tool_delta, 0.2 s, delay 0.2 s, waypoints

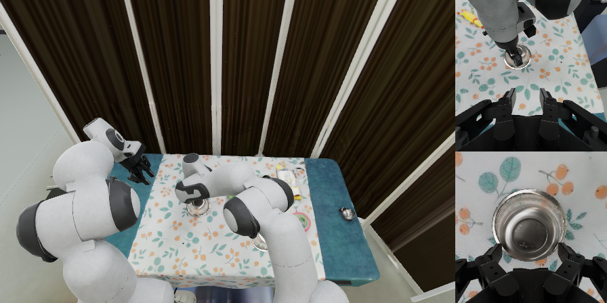R -136 1078 662, 0 100 -1, -91 0 -41, 85. L -331 849 627, 47 88 -10, -16 -3 -99, 38. Camera 1113, 2 73 69, 100 -3 0

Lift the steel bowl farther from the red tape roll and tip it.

R502498498500500508483 L500500500500500500501
